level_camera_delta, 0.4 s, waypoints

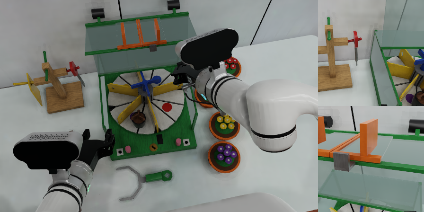R 52 588 377, -30 66 68, 92 0 40, 0. L -135 632 226, 7 66 75, 100 -9 -1, 44. Camera 782, 0 90 43, 100 0 0

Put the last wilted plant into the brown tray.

R500500500500500500500 L557524503491517508501
